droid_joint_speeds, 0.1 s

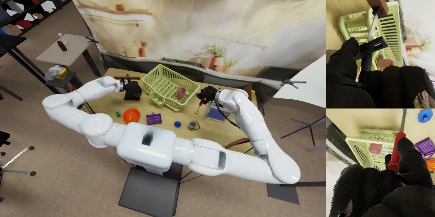R joints -73 -6 76 -122 -15 -25 30, 392 -223 337, -19 33 -93, -87 -50 0, 15, tips 19 -127 204, 13 -160 187, -4 -126 111, 10 -126 101, 20 -115 89. L joints 16 -11 6 -100 109 -3 39, 483 275 231, 55 8 -83, 18 -98 2, 15, tips 16 142 194, 19 162 183, -1 135 104, 16 126 89, 28 121 85. Camera -138 -92 1042, 50 12 -86, 24 -97 0

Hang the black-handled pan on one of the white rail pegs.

[0.00, 0.00, 0.00, 0.00, 0.00, 0.00, 0.00, 1.00, 0.000, 0.000, 0.000, 0.000, 0.000, 0.000, 0.000, 0.000, 0.000, 0.000, 0.000, 0.000, 0.000, 0.000, 0.000, 0.00, 0.01, 0.01, 0.00, 0.00, 0.01, 0.01, 1.00, 0.000, 0.000, 0.000, 0.000, 0.000, 0.000, 0.000, 0.000, 0.000, 0.000, 0.000, 0.000, 0.000, 0.000, 0.000]
